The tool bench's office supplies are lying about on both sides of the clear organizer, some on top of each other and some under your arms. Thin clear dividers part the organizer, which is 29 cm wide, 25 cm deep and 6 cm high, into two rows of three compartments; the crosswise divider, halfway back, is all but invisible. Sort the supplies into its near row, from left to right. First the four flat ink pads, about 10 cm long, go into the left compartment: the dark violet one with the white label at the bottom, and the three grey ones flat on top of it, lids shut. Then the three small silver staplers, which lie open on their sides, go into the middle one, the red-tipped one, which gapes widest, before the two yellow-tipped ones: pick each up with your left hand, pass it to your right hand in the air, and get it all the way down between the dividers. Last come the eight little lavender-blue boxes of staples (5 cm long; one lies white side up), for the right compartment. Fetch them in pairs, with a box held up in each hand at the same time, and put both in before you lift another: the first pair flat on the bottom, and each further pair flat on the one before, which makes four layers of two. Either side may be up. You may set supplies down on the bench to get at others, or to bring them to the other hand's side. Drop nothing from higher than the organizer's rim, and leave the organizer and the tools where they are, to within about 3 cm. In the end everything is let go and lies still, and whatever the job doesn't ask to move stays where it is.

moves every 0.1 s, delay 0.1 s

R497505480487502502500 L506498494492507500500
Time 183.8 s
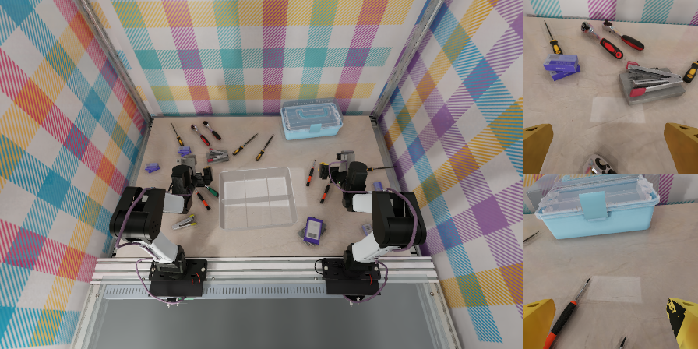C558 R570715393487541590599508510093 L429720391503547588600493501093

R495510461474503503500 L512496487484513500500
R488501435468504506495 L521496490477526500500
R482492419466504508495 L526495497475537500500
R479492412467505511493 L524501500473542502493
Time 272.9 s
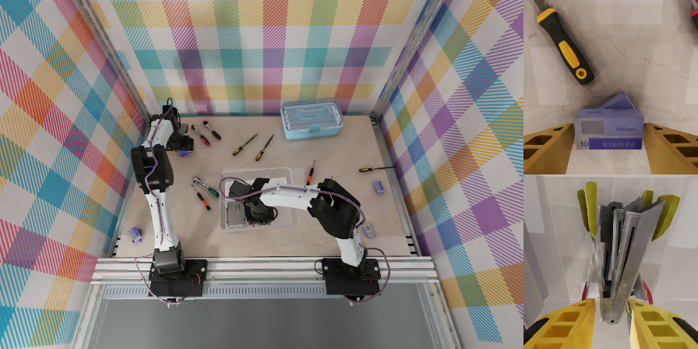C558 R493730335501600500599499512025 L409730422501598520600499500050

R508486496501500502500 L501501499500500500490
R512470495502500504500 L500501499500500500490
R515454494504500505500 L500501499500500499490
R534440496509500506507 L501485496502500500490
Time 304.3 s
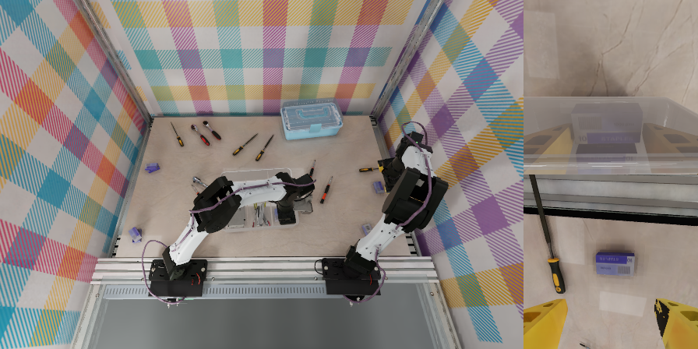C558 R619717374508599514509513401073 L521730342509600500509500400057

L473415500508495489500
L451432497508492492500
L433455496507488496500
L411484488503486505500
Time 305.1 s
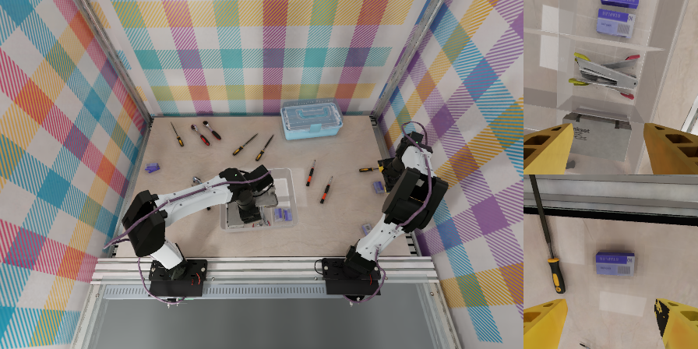C558 R619717374508599514509513401073 L481708336512599511527507404062

L406497478498492510500
L407499476497494510500
L408501473497496510500
L413502472496498509500
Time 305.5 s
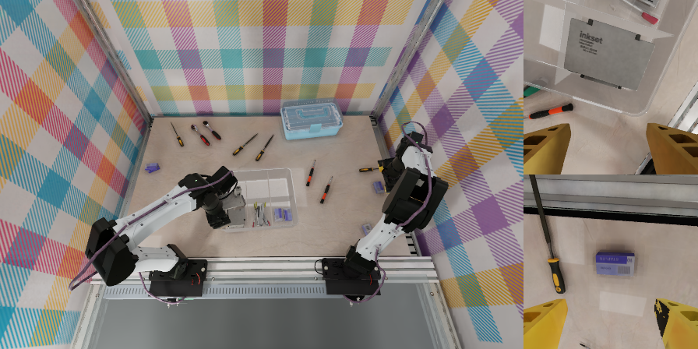C558 R619717374508599514509513401073 L454707333506599512540509409063

L418502471495500507500
L423502475496502506506
L427503477497503504506
L424501486499503505505
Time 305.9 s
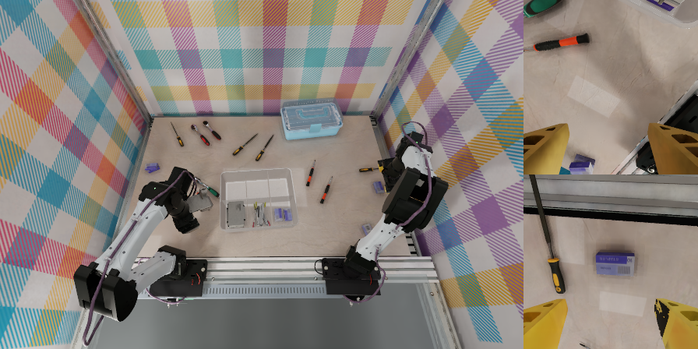C558 R619717374508599514509513401073 L429706330499599514550512415067

L422498494502503506500
L419497496503502507500
L416495500505501508500
L419505501505500508500
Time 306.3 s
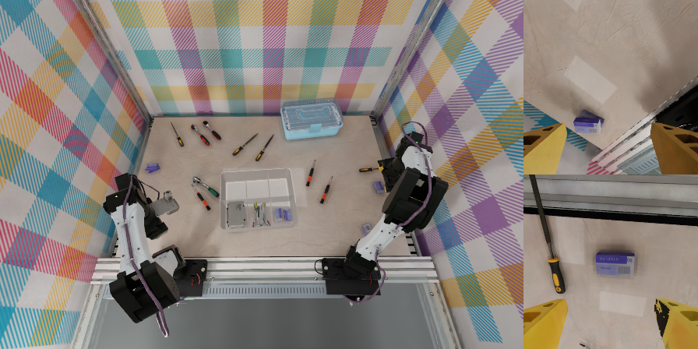C558 R619717374508599514509513401073 L401707325491599511563514424070

L424515500504498508500
L447519499502498506505
L466518497501498503505
L484511499
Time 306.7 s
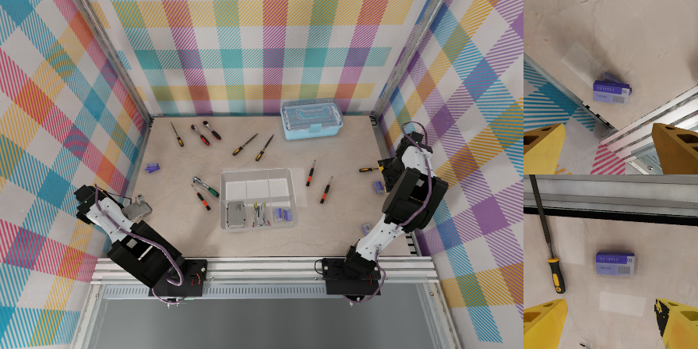C558 R619717374508599514509513401073 L378713323485599509570517431075

L494507499
L499503500
L502503499
L502503499
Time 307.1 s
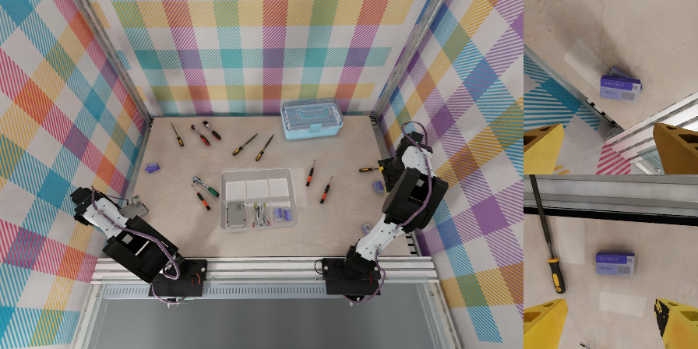C558 R619717374508599514509513401073 L376714323485598509570517431075

L503503499
L503502499
L502501499
hold
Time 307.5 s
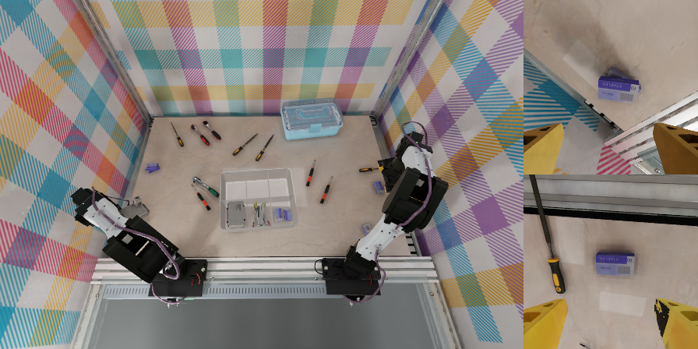C558 R619717374508599514509513401073 L376714323485599508570516430075

hold
hold
L501499502
hold
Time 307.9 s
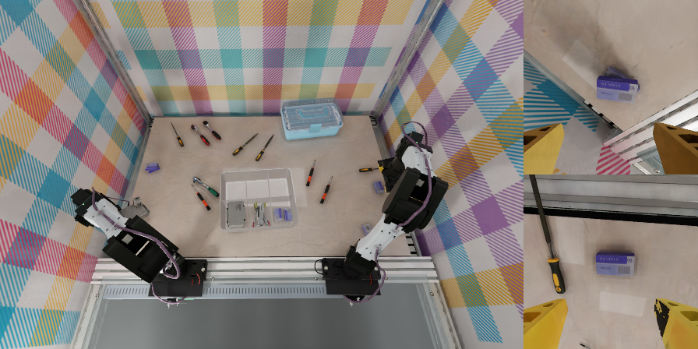C558 R619717374508599514509513401073 L376715322486599508570516430075

hold
R502505504499499500500 L497507503500502501500
R505510509 L493516504500505502500
R506523509495498502500 L495526503497506499500
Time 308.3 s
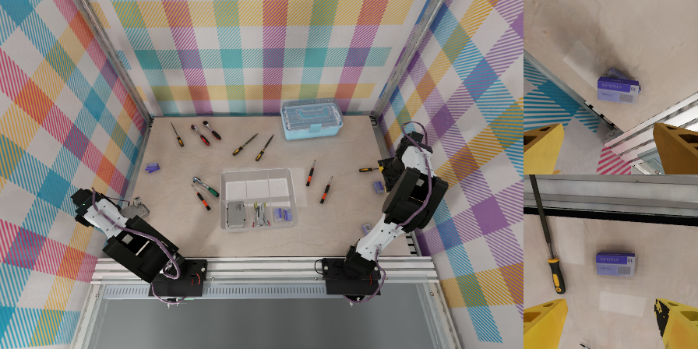C558 R619718375507599513509512401073 L376716323485598509569517429075

R506533507492497504500 L496533501495506495500
R504535503491498504500 L496530501493504492500
R501532499492499504500 L496524502493502492500
R499525497494500503500 L499520500494501491500
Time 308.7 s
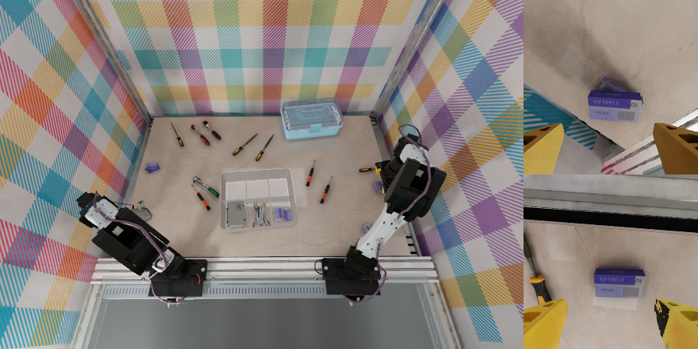C558 R620728376503600505509505401073 L376725323492600505566509426075

R498523496494500503500 L500518499494500491500
R499515497496500502500 L499511500496500494500
R499509498 L497504502498500498500
R500503500 L495498503
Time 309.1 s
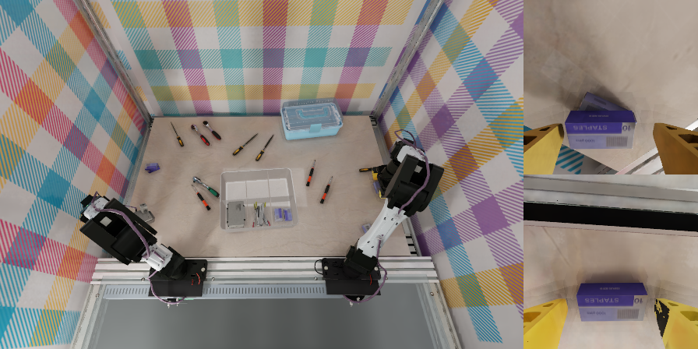C558 R620735375499600499509499400073 L378731322501600499567499425075

L495497503
L495497502
L496497502
L496498502
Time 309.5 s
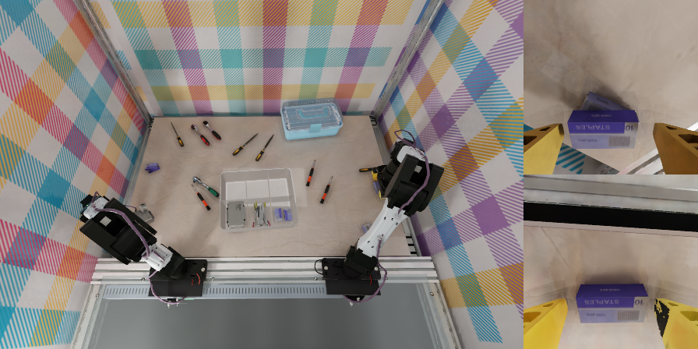C558 R620735375500600499509499400073 L377730322500600500567500425075

hold
hold
L502501498
L502500498
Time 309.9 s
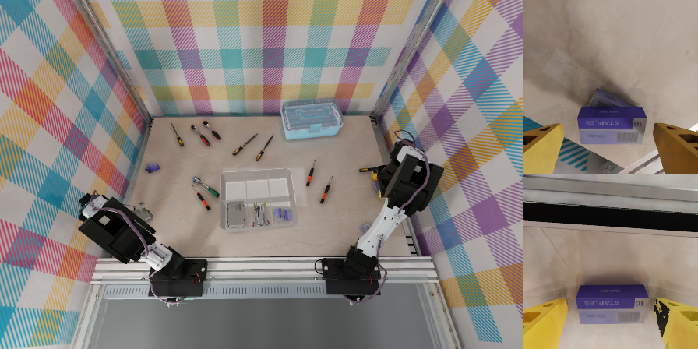C558 R620735375499600499509499400073 L376730323499600500567500425075

L502500498
L502500498
L501500498
L502500498
L501500499
L501500499
L501500499499500499463
L501500499499500499463
L501500499499500499481
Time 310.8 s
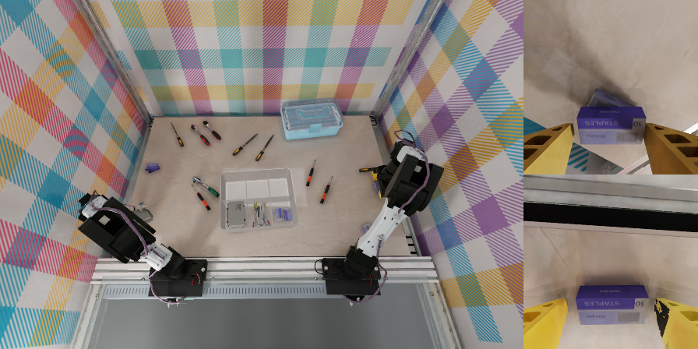C558 R620735375499600499509499400073 L376730323500600499567500425054

L501500499499500500490
L500500499500500500490
L500500499500500500490
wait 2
L502500498499500499490
L504500497
L510484493
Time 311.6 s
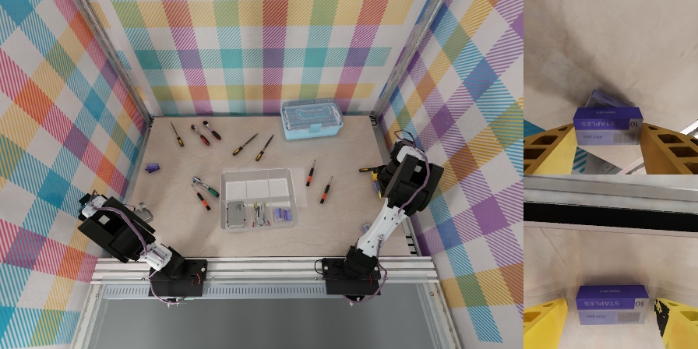C558 R620735375499600499509499400073 L376730323501600499567498425049

L517468489
L527445492503498504490
L533431496506497508490
L550445497504497507490
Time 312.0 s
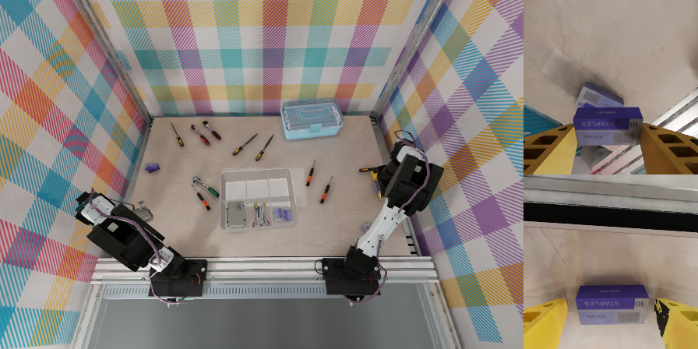C558 R620735375499600499509499400073 L381717321495600503567505426049

L566466495501498504490
L574489497498498500490
L573500498498496499490
L572505503499495498490
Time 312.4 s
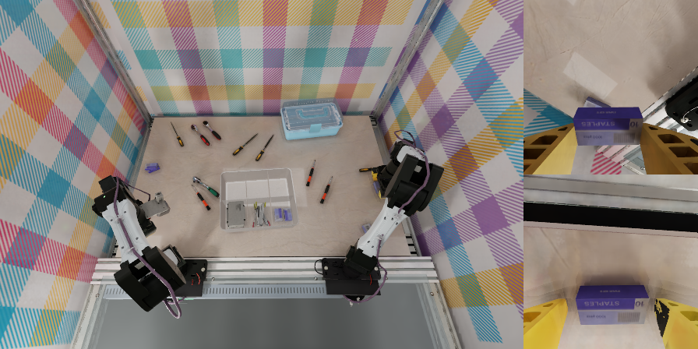C558 R620735375499600499509499400073 L400706324491599509559512420049

L570505508502495498490
L574502519506496496490
L578499528509497494490
L582498530509498493490
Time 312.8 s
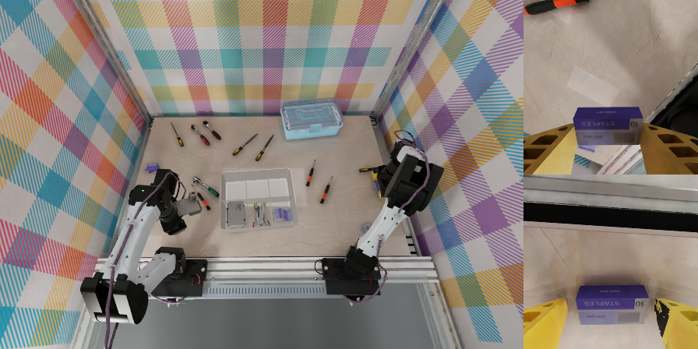C558 R620735375499600499509499400073 L429707326495600509545510411049

L586496534509499491490
L591495532509501489490
L595495527508503487490
L597495523506505486490
